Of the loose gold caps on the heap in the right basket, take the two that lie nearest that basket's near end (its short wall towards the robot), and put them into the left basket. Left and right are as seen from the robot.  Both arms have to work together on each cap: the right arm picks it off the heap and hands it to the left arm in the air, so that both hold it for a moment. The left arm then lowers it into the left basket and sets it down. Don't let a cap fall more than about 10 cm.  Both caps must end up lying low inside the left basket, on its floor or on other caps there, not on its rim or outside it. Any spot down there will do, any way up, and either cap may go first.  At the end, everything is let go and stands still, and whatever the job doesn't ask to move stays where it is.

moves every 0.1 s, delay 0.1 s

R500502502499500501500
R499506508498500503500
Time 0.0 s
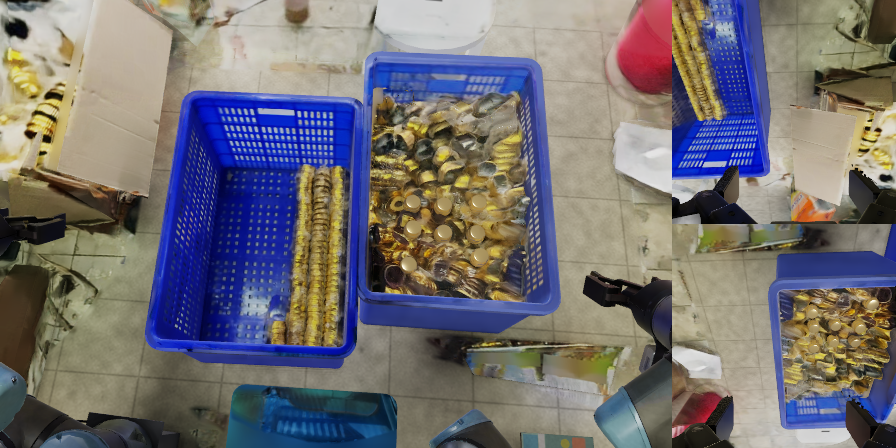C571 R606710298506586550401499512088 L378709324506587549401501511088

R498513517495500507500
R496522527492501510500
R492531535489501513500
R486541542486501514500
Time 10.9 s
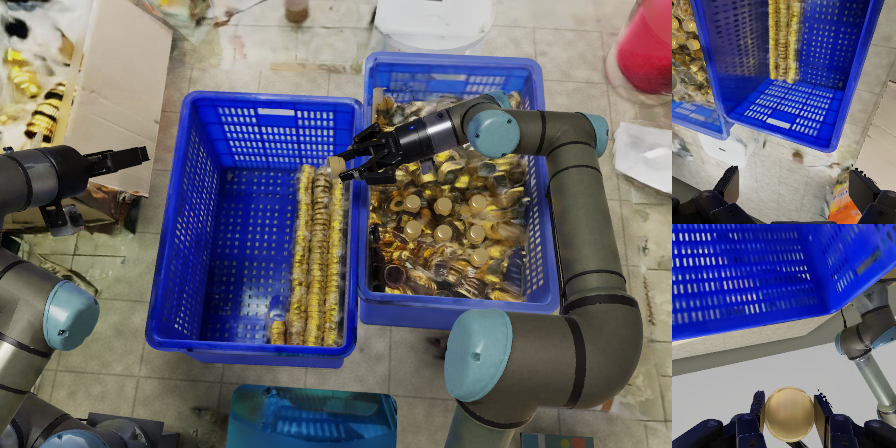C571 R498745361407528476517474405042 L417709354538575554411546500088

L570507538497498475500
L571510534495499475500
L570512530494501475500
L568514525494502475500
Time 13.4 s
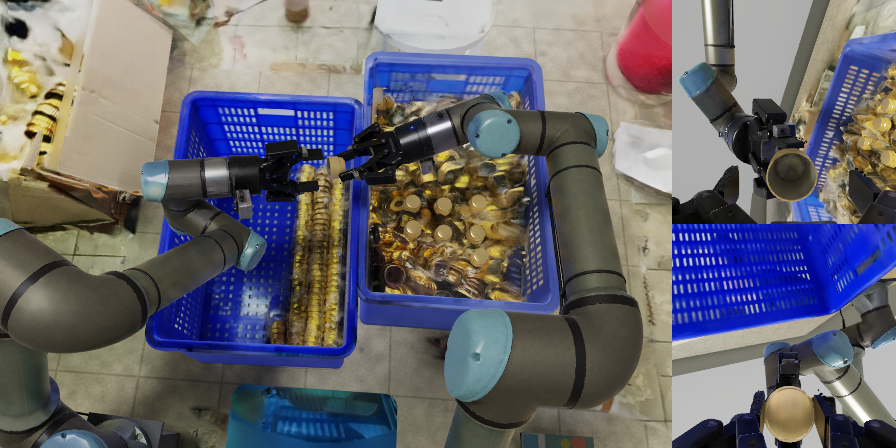C571 R498745361407528476517474405042 L492743360598514514490596472088

R494499497 L500500500500500500480
R491499496 L500500500500500500482
R489499496
R488498497
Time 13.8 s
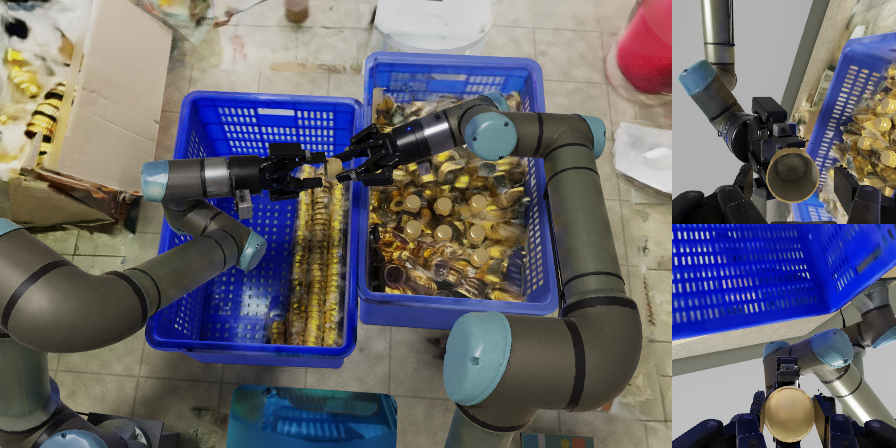C571 R495744360407528476517474405042 L492743360598514514490596472068

R487498498
R488498498
R489499498
R494499499 L500500500500500500460
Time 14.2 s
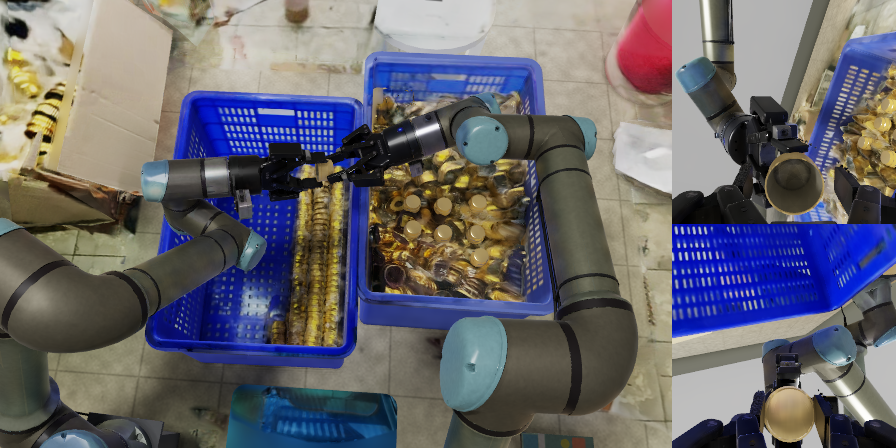C571 R491744359407528476517474405042 L492743360598514514490596472068

R497500500 L500500500500500500460
L500500500500500500460
L500500500500500500460
L500500500500500500460
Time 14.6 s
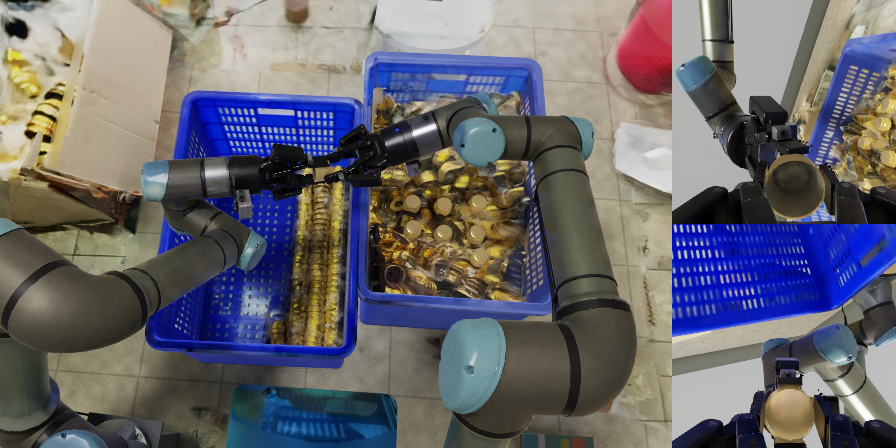C571 R491744359407528476517474405042 L492743360598514514490596472045

L500500500500500500460
L500500500500500500460
hold
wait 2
R499500499500500500517
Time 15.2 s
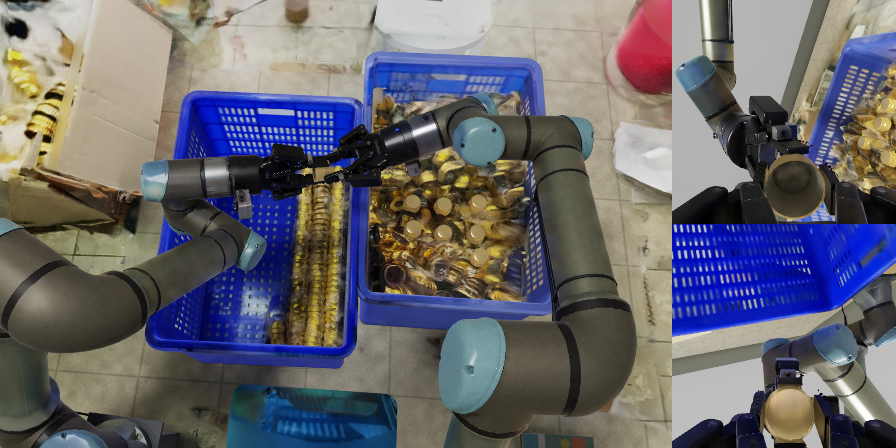C571 R491744359407528476517474405042 L492743360598514514490596472045

R499500499500500500517
R506494500500500500517 L494492499
R514488501500499500513 L487485498
R520484503 L481478497
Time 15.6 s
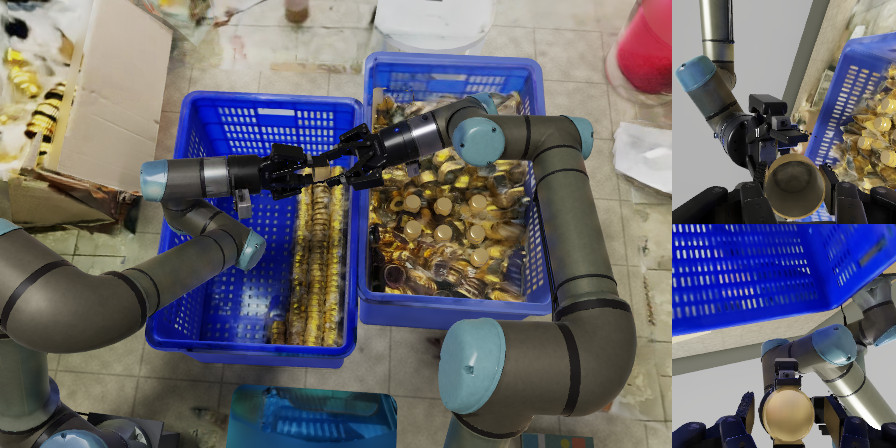C571 R492742359407528475518474405058 L490741360598514514490596472045

R520484503 L480479497
R513491502 L487486498
R506496501 L494494499
hold
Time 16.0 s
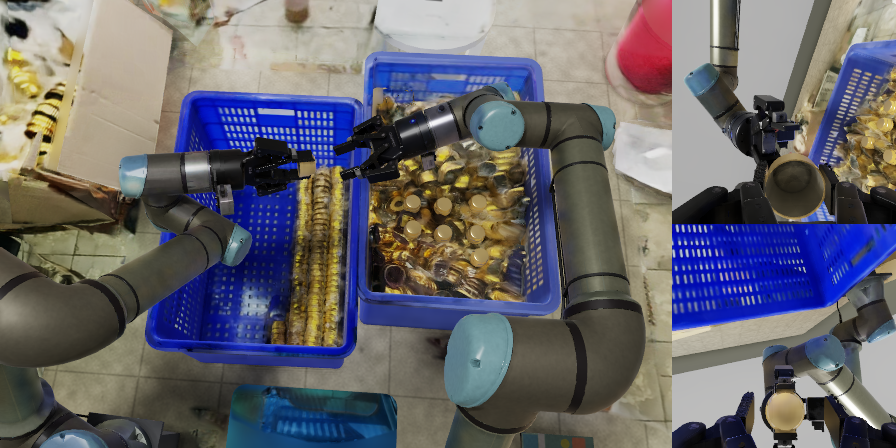C571 R497738360407528475518474405058 L485735359598514514490596472045

hold
L501503502500499501490
L503512510501498503490
L506527522502496507490
L508545534503495511490
L509561542504494515490
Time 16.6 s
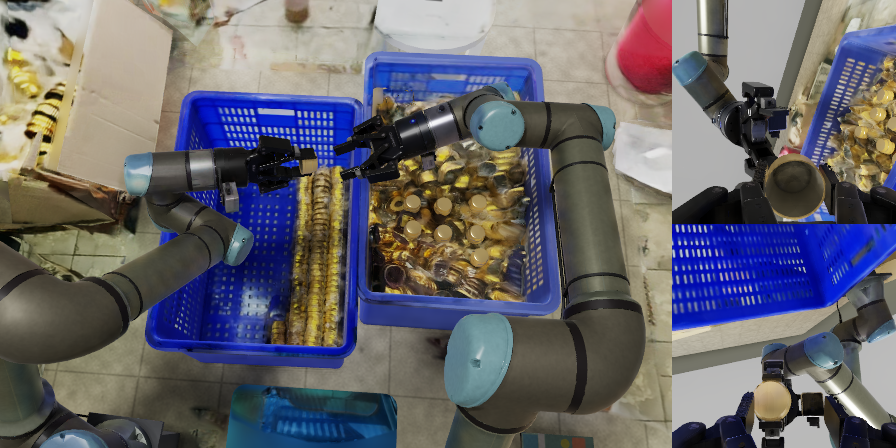C571 R497738360407528475518474405058 L486744366596521518484595474045

L507576547505494519490
L504590549506495523490
L499603547506498527490
L493614542506501531490
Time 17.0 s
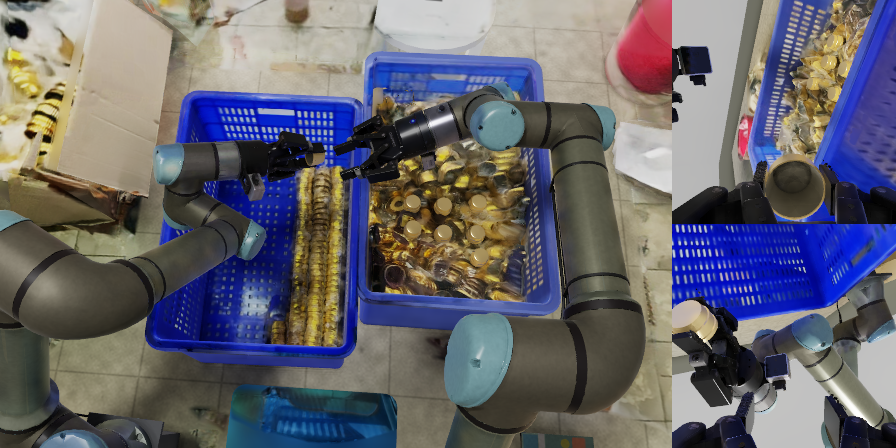C571 R497738360407528475518474405058 L488775383585545526460589478045

L485621535505504534490
L477625527505507535490
L469624518503510536490
L462621509502514536490
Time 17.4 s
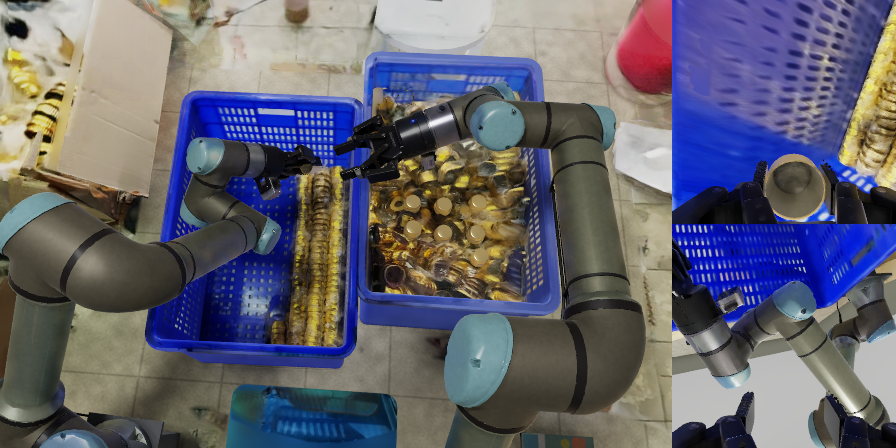C571 R497738360407528475518474405058 L480820394560577524424563487045

L457613501500517535490
L453604494498519533490
L453591488496520530490
L454578485494520527490
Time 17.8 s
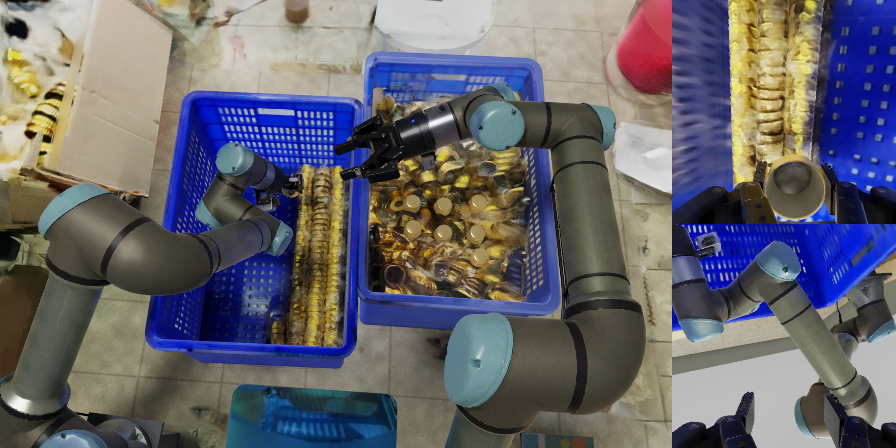C571 R497738360407528475518474405058 L463859392526596512403525507045

L458564485494518523490
L465551486494515518490
L473536489496512513490
L484522493497508508490
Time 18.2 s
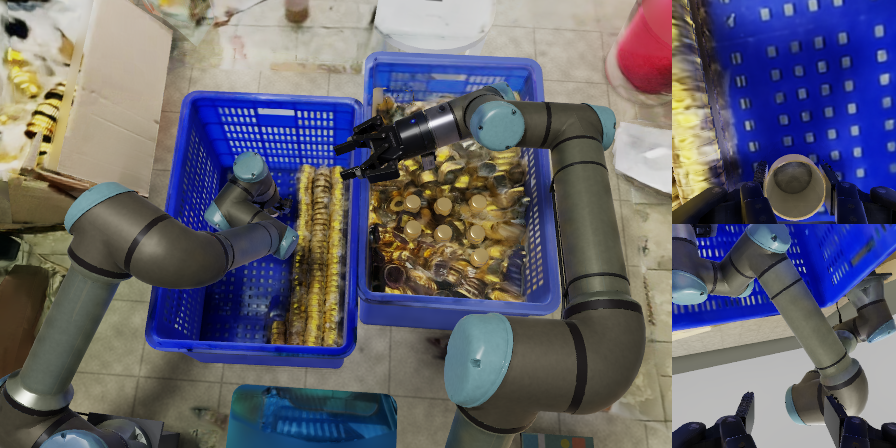C571 R497738360407528475518474405058 L449879387503600501403502526045

L493509497499504504490
L499503499
hold
hold
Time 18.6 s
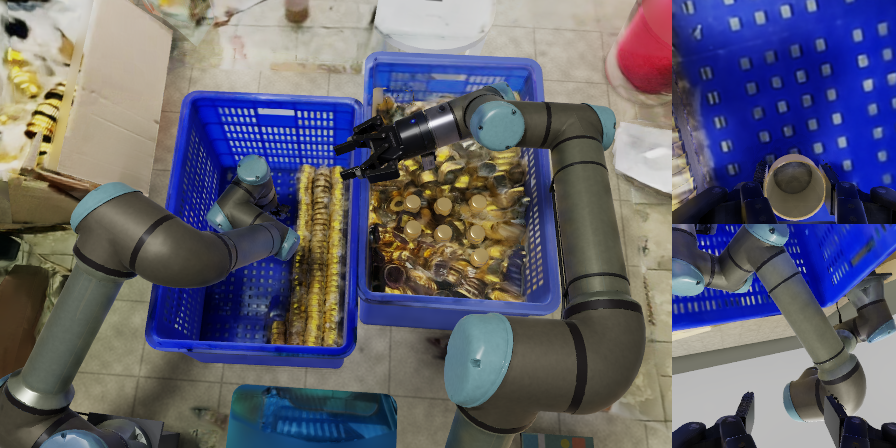C571 R497738360407528475518474405058 L447881386499600500404499529045

hold
L500502500
L500503500
L500504500
L501503501
L501503501
L501502501
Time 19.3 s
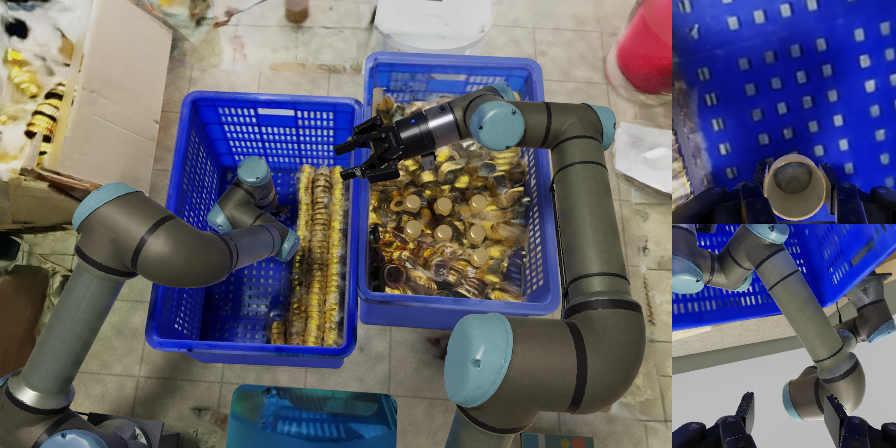C571 R497738360407528475518474405058 L447882386499600500404499529045

L500503500
L500502501
L500503501
L500502501
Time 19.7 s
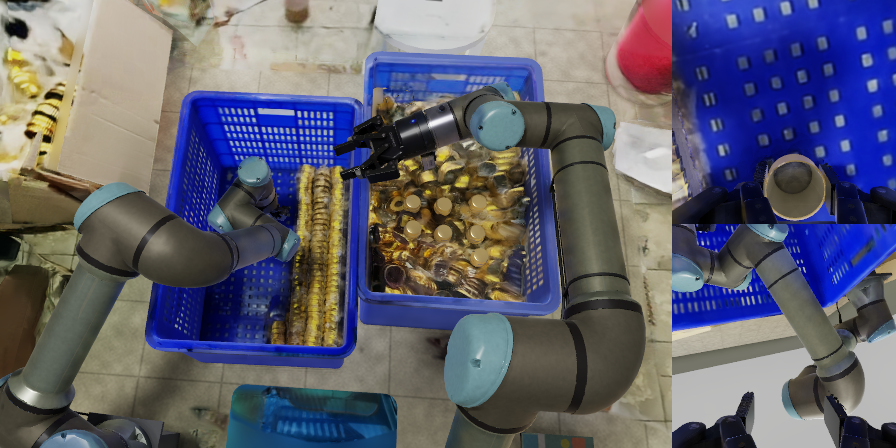C571 R497738360407528475518474405058 L447883386499600500404499529045

L500503500
L500502501
L500503501
L501503501
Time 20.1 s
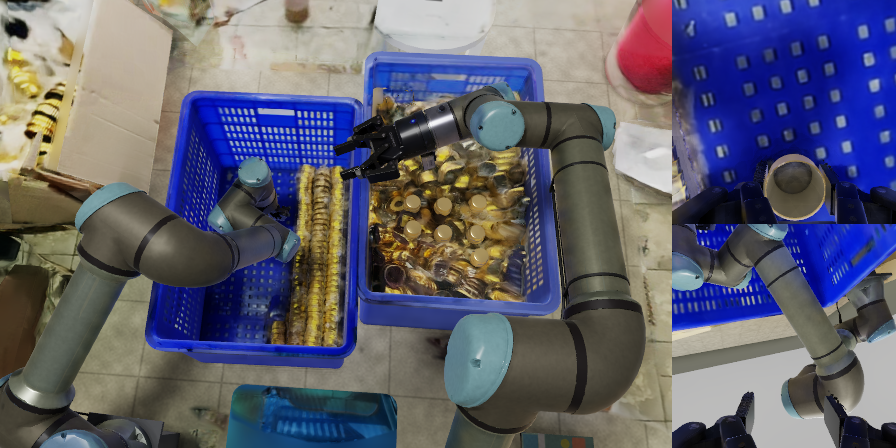C571 R497738360407528475518474405058 L447884386499600500404499529045

L500503500
L500502501
L500503500
L500500500
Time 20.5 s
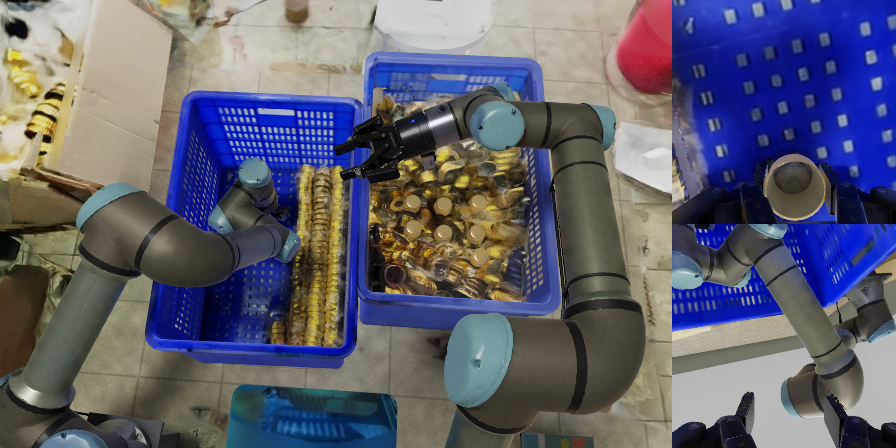C571 R497738360407528475518474405058 L448884386499600500404499529045

L500500500
L500499500
L500498500
hold
L500498500500500500524
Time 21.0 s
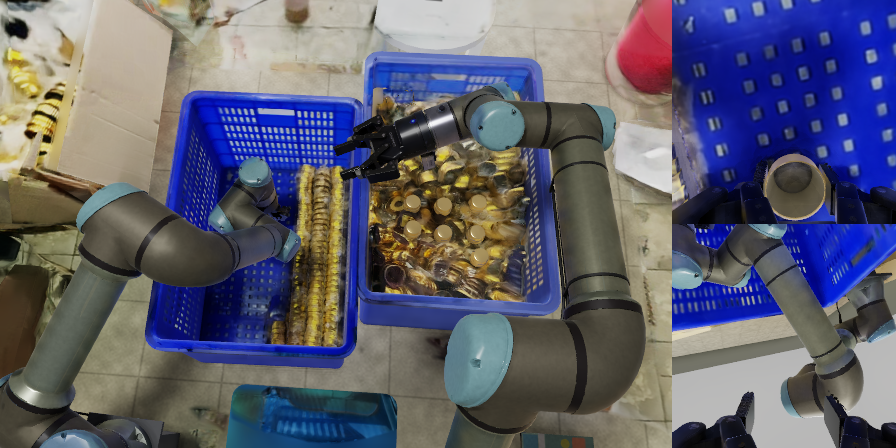C571 R497738360407528475518474405058 L448884386499600500404499529045

L500498500500500500524
L500490500500500500524
L500483500500500500516
L500466501
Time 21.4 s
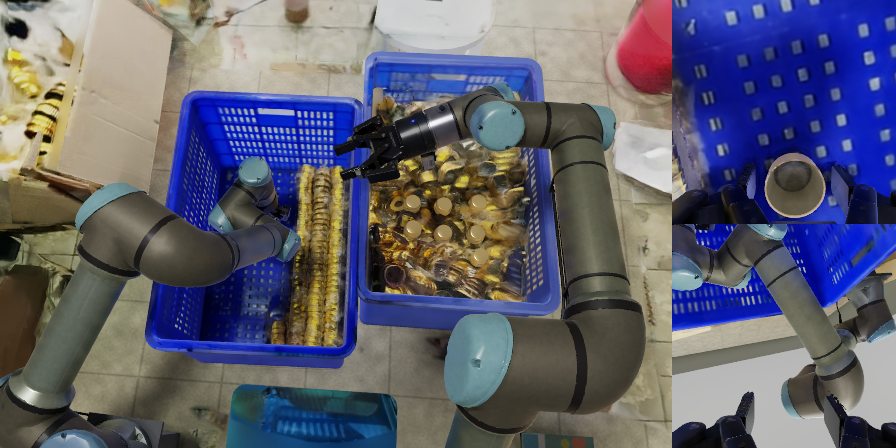C571 R497738360407528475518474405058 L447882386499600500404499529069

L500454501
L500440501
L500436500
L500432500
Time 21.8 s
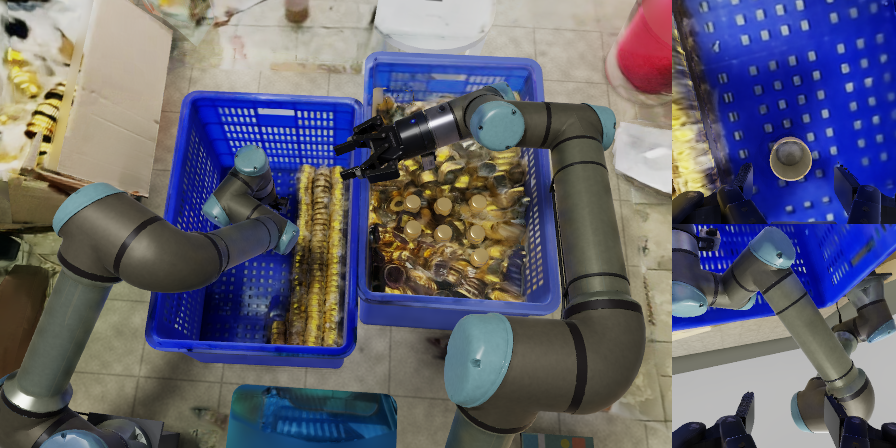C571 R497738360407528475518474405058 L448862386499600500404499529068

L500432501
L500457501
L499482500
hold
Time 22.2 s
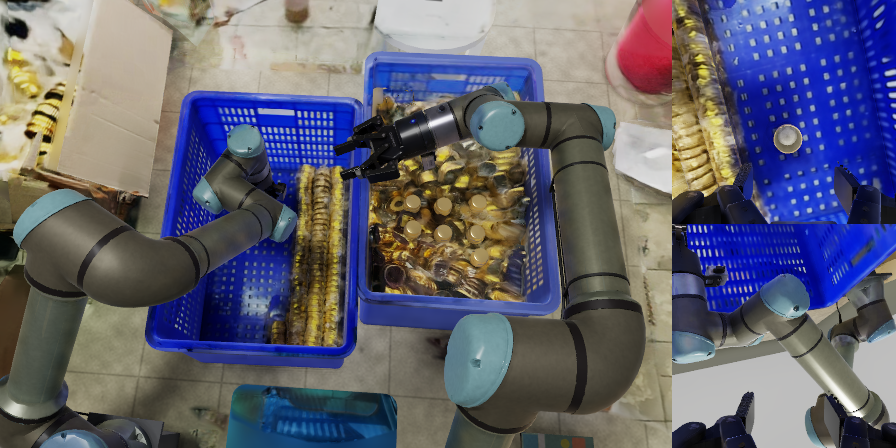C571 R497738360407528475518474405058 L448845387499600500404499529068

hold
hold
hold
R501503499499500499500
R504512495497499496500
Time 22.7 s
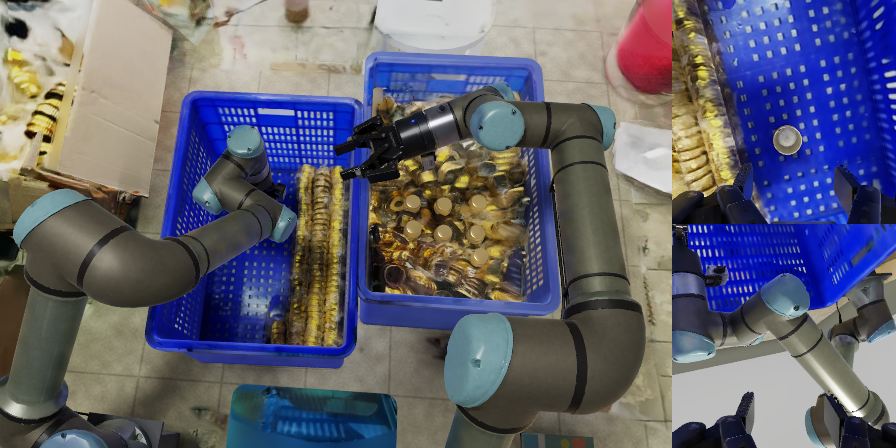C571 R497738360407528475518474405058 L448845386499600500404499529068

R509524490495497492500
R515536484492495487500
R521547481490495483500
R527558478488495479500
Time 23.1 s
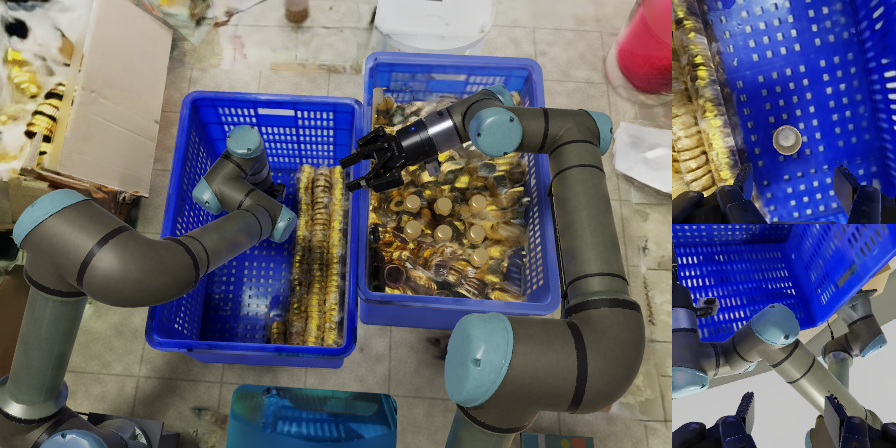C571 R502750355414539467518463409058 L447845386499600500404499529068

R535566478488496475500
R542572478488497471500
R550575479488499467500
R556576481489501464500
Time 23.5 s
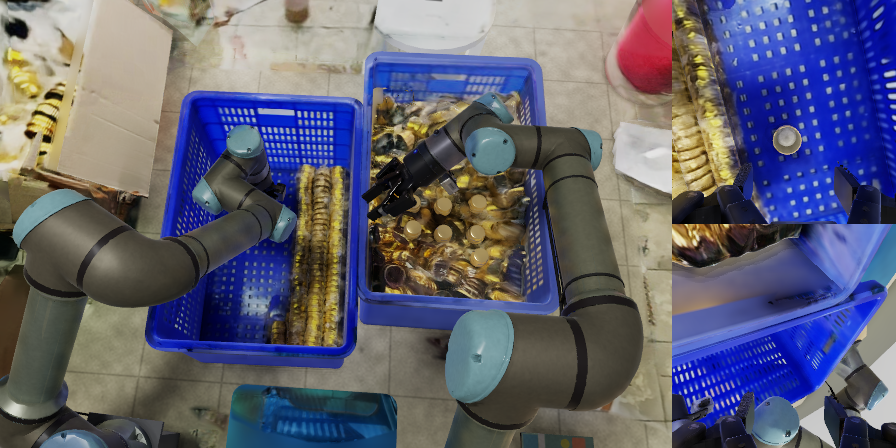C571 R517776347433561457505446416058 L447845386499600500404499529068

R563574485490504461500
R567571489493507460500
R570564492496510460500
R571556495499511460500
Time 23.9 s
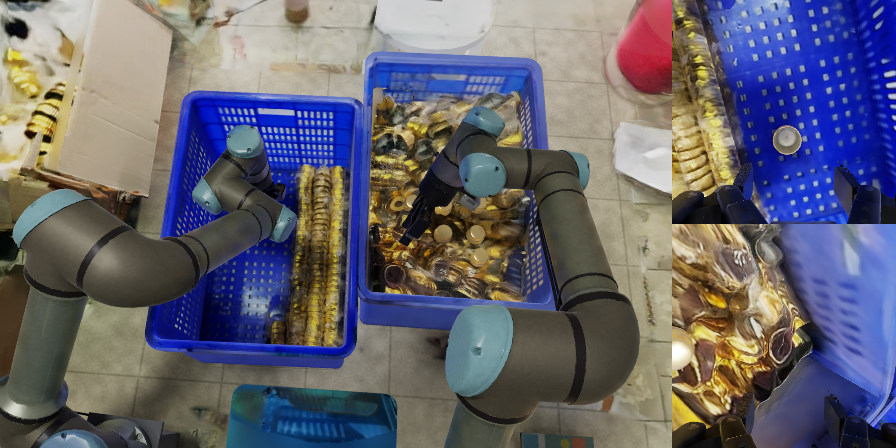C571 R541802342467582454470444423058 L447845386499600500404499529068

R570548498501513461500
R567539500503513463500
R562531501505514466500
R557522502507513470500
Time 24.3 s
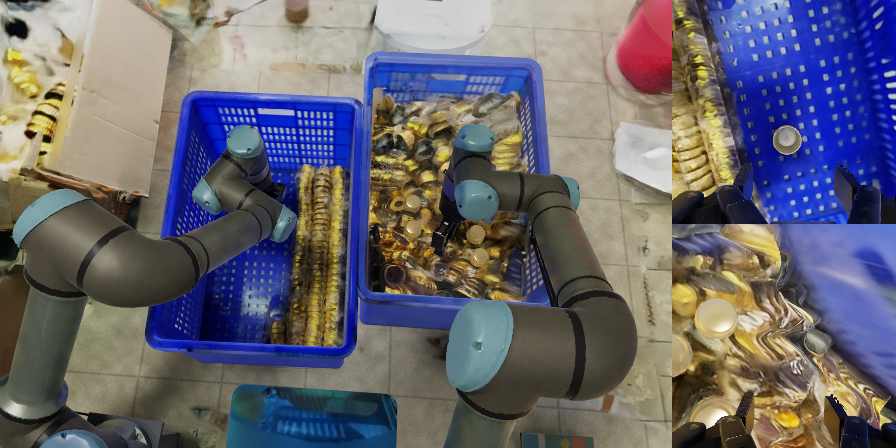C571 R567817342502591459436470429058 L447845386499600500404499529068

R548516502507512474500
R539510501507509479500
R528506501505507485500
R517503501503504491500
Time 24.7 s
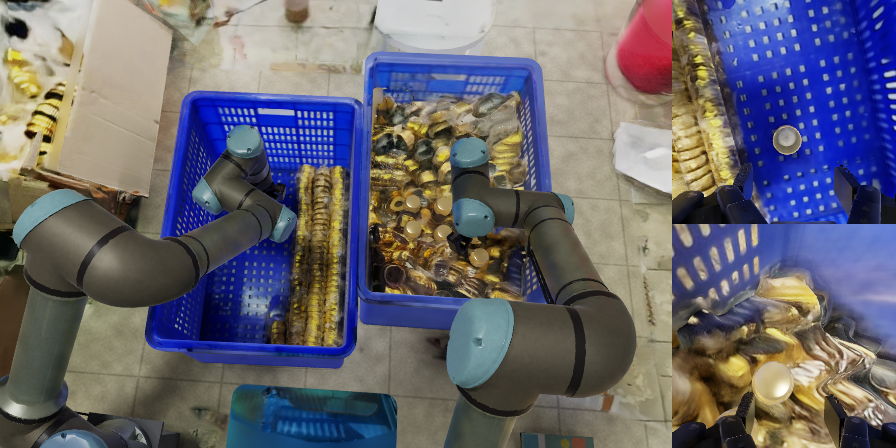C571 R582822343524591466423497437058 L447845386499600500404499529068

R507500501502502496500
hold
hold
R499498502
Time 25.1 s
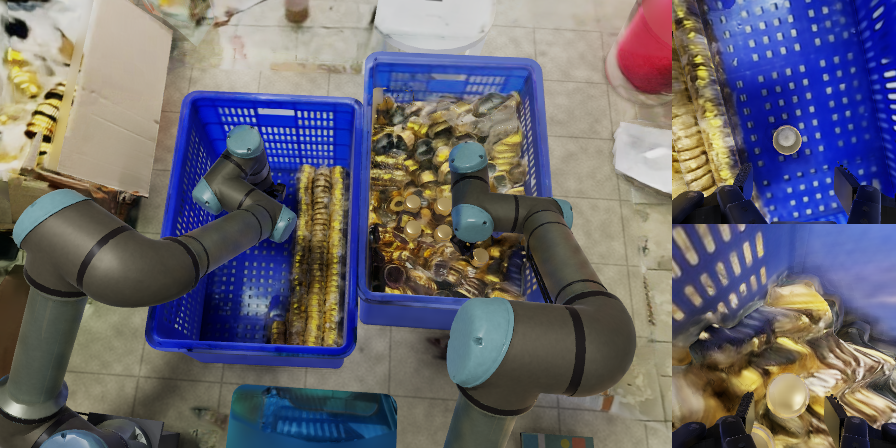C571 R584823343526591467421500438058 L447845386499600500404499529068

R499498501
R500499501
hold
hold
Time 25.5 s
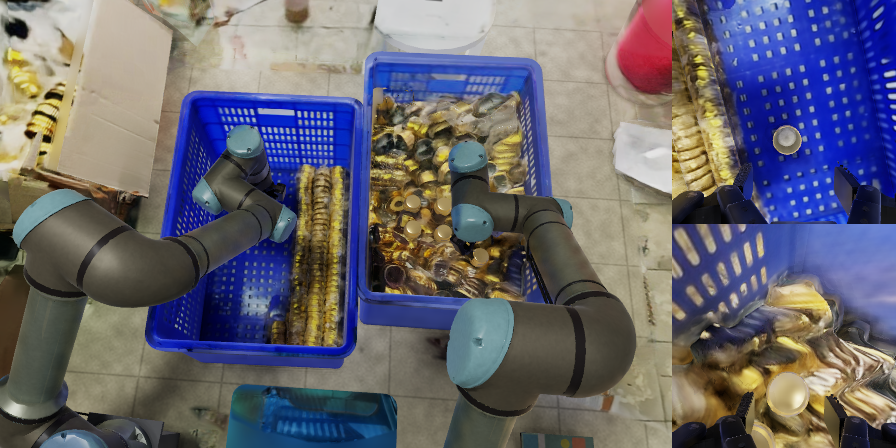C571 R584822343526591467421500438058 L447845386499600500404499529068

hold
R502505498
R505515493
R507520491
R505514494
R502505498
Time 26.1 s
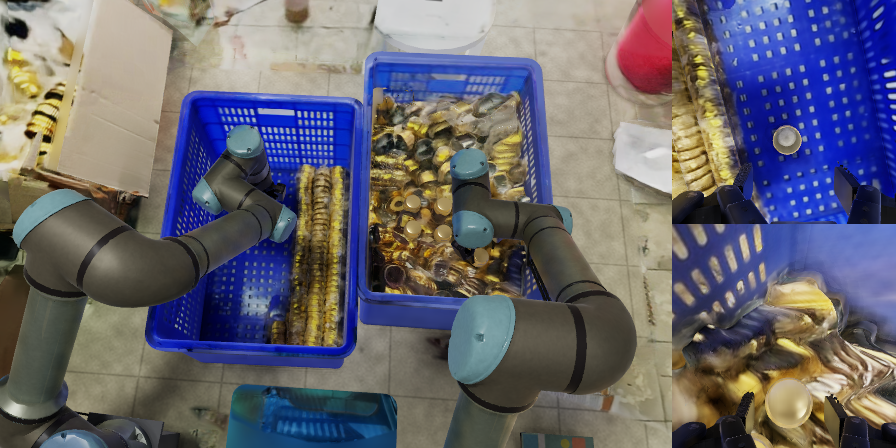C571 R586827341526591467421500438058 L447845386499600500404499529068

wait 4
R500502499
R500503499499500500500
R501503498
R501502499
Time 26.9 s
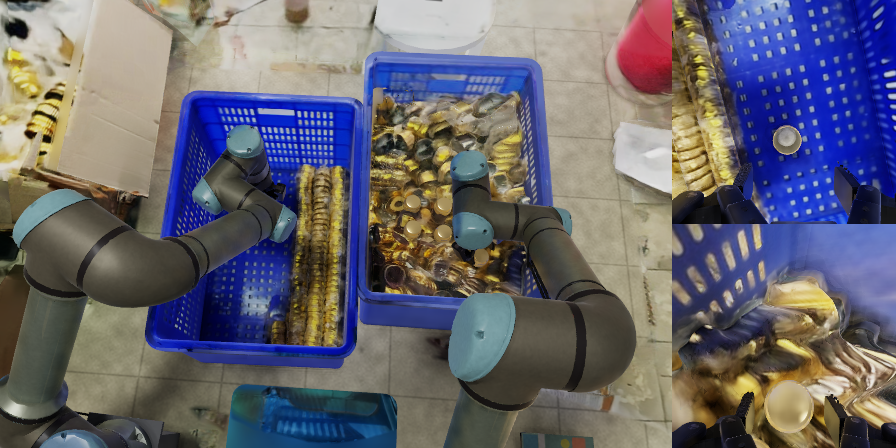C571 R586828341526590466421500438058 L447845386499600500404499529068

R501501500
R500502500
R500502500
R500502499
R501502499
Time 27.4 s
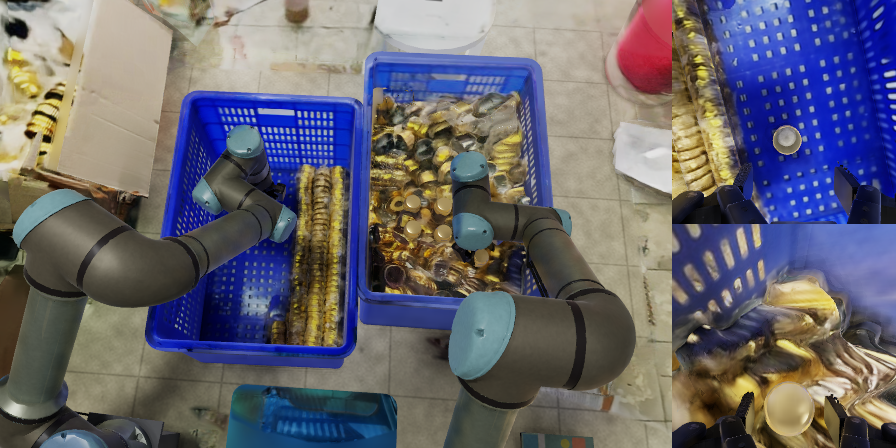C571 R586829340526590467421500438058 L447845386499600500404499529068

R501502499
R501502499
hold
R500502499
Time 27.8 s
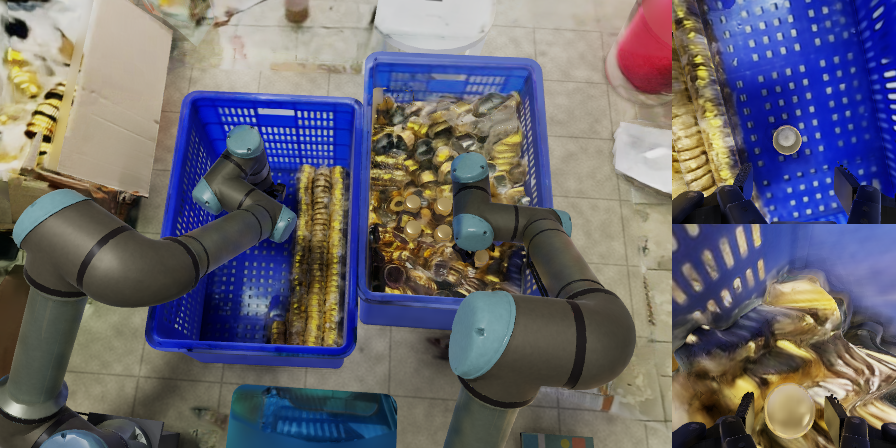C571 R586829340526590467421500438058 L447845386499600500404499529068

R501503499
R500500500
R500500500
hold
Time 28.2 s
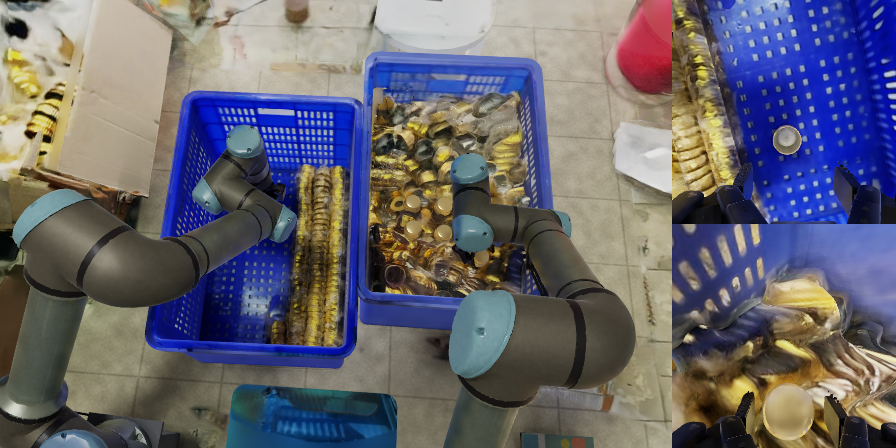C571 R586830340526590466421500438058 L447845386499600500404499529068

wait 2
R500498501
R500497501
R500497501500500500460
R499498500500500500460
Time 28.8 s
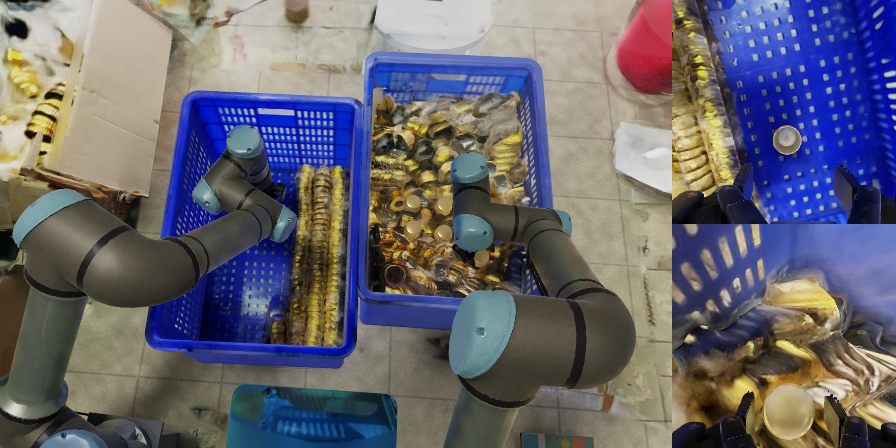C571 R586829340526590466421500438058 L447845386499600500404499529068

R499499500500500500460
R500499500500500500460
R500499500500500500460
R500499500500500500460
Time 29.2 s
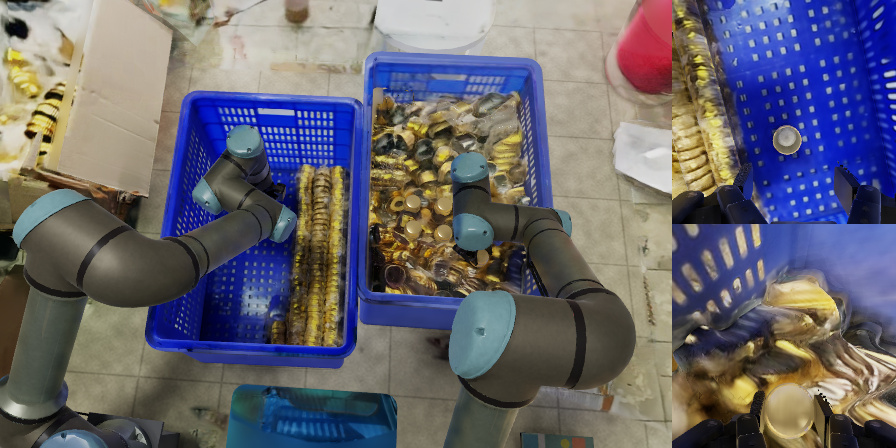C571 R586829340526590466421500438042 L447845386499600500404499529068

R496485503501499502490 L506487497
R493470506502498505490 L511474493
R487457509504496512490 L516463489
R484456509504494517490 L516462488
